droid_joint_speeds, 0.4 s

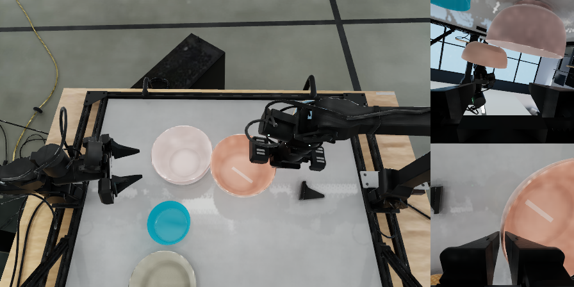R joints -10 88 74 -61 -3 81, 51 -137 149, 0 24 -97, 2 97 24, 6. L joints 6 5 5 -12 -8 -15, 45 227 162, 23 -95 -20, 94 27 -23, 80. Camera -227 2 838, 44 3 -90, 2 -100 -2

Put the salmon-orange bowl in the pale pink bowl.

[-0.07, 0.62, 0.89, -0.06, -0.03, -0.06, 1.00, 0.00, 0.00, 0.00, 0.00, 0.00, 0.00, 0.00]
